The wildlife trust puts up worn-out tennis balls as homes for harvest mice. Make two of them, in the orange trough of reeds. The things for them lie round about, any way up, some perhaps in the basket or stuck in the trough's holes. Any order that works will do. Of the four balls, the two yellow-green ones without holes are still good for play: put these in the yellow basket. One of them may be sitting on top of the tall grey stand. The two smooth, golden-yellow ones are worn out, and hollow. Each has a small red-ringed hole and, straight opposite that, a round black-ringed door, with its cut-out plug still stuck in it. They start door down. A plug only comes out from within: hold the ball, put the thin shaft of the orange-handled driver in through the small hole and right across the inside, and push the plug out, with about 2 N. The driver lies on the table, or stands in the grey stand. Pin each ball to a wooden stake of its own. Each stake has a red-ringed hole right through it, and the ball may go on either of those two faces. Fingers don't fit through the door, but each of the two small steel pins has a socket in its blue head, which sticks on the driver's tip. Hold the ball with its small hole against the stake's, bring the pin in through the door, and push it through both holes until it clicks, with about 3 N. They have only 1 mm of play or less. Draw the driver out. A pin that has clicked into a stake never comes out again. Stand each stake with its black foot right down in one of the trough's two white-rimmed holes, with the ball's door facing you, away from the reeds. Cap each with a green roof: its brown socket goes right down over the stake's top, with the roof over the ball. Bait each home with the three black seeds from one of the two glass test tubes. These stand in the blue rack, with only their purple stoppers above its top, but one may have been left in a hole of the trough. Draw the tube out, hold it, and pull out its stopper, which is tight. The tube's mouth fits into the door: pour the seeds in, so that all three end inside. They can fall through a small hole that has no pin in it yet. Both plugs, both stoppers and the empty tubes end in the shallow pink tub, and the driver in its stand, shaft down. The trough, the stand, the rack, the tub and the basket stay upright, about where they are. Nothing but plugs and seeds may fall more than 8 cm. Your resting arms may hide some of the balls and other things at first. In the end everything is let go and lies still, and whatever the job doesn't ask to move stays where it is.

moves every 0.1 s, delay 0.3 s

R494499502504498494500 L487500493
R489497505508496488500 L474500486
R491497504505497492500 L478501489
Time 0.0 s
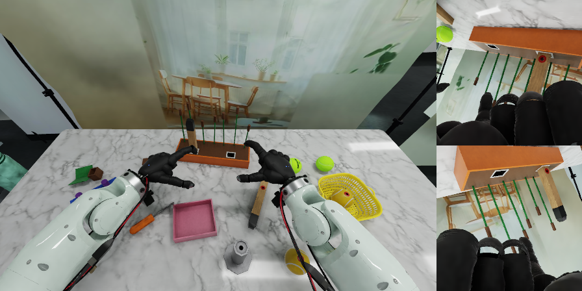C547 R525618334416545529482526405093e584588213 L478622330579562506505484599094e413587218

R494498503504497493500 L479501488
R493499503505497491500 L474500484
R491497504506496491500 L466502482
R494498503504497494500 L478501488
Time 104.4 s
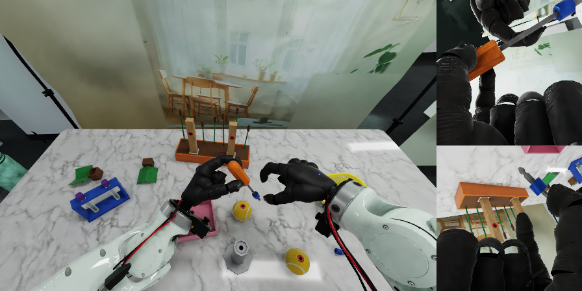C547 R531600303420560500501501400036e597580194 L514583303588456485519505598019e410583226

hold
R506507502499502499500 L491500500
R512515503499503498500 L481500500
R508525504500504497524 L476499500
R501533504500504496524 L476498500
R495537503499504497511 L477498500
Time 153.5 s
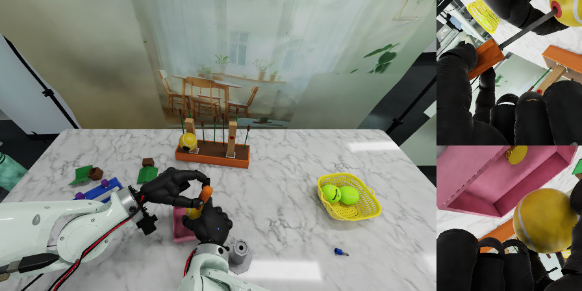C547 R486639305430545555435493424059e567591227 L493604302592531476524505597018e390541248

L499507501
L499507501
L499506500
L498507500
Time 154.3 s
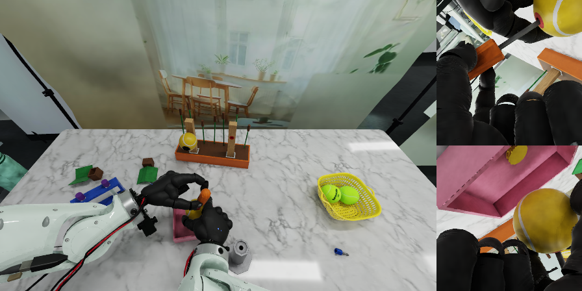C547 R486639305430545555435493424059e567591227 L492609302592531476524505597018e391543249

L498507500
L498507500
L499507501
L499507501
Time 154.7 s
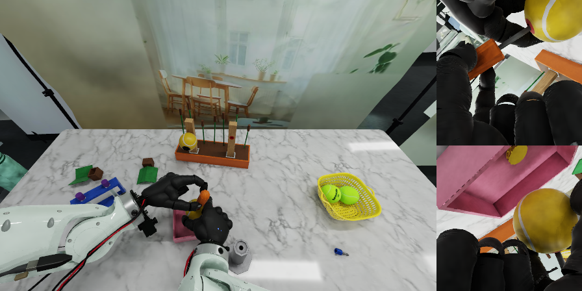C547 R486639305430545555435493424059e567591227 L491612303592531476524505597018e392544250

L499507500
L498507500
L498506500
L499506500
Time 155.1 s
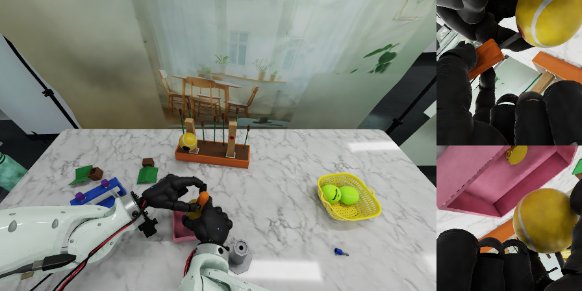C547 R486639305430545555435493424059e567591227 L491614303592531476524505597018e393545250

L499506501
L499504500
hold
hold
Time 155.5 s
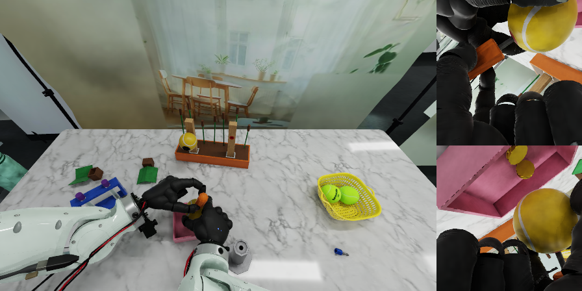C547 R486639305430545555435493424059e567591227 L490616303592531476524505597018e394546251

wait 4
L505486498500500499490
L508474496501501498490
L508470496
L504482498
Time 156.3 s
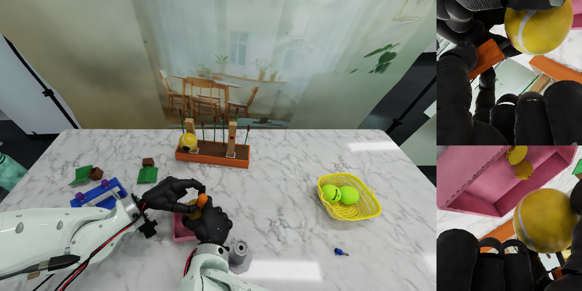C547 R486639305430545555435493424059e567591227 L490616303592531476524505597018e394546251

L503485499
L504485499
L505483499
L503486499
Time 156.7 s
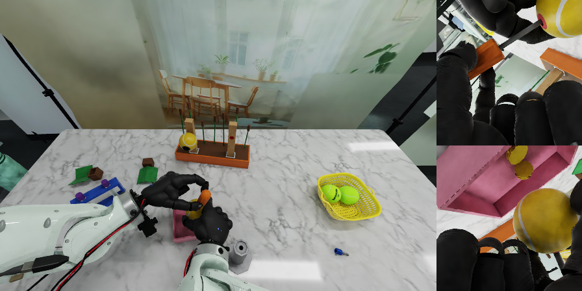C547 R486639305430545555435493424059e567591227 L492608301592530475525504597018e391543249

L502490500
L503491500
L503491500
L503490499500499501490
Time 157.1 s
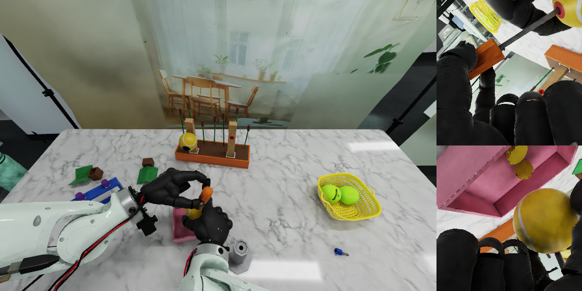C547 R486639305430545555435493424059e567591227 L494603301592530475525504597018e390541248

L502490500
L502491499
L500495500
L500498501
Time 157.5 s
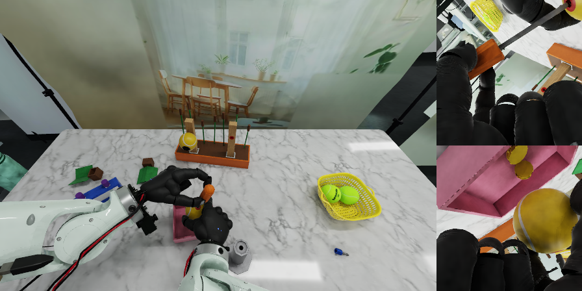C547 R486639305430545555435493424059e567591227 L495600301592531475524504597018e389539248

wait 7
L499491499
L497482498
R505488501500497498490 L488474499
R511476503500494496490 L479471500
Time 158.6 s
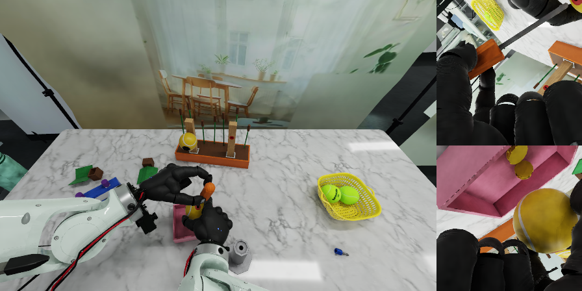C547 R486639305430545555435493424059e568591227 L495598300592531476524504597018e388538247

R517461507500490495490 L473470501
R520454508499488495490 L472470501
R525459511501489495490 L483481502
R526469511501491496490 L494492502
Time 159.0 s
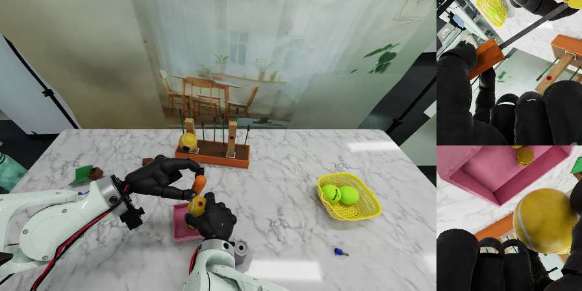C547 R489633305429549550440494420059e574588229 L489589300592531475525505597018e383533240

R526477509500492496490
R528487510500492496490
R532497512500491495490
R533502512500492494490
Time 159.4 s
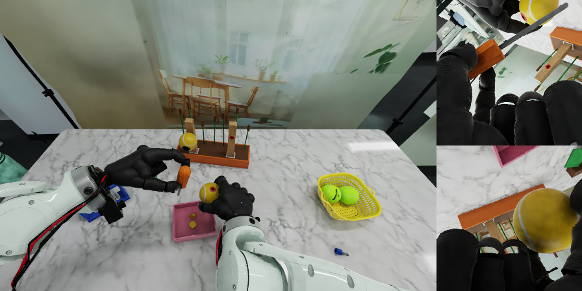C547 R499620309426555538452497412059e591576236 L483583300592531476524504597018e379530234

R529510511501493495490
R525521509500492495490
R525526507499493495490
R521528507500493495490
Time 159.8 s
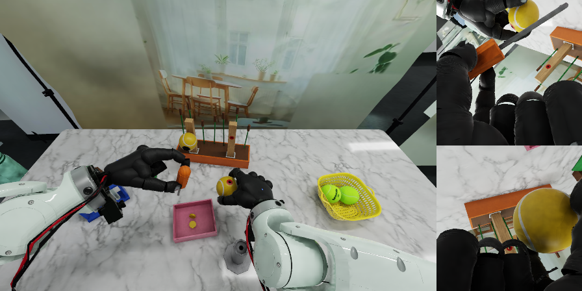C547 R511619313425560529463499407059e602565239 L483583300592531476524504597018e379530234

R517532506499492494490
R515533505499492494490
R511529505500493496490
R508526503499495497490
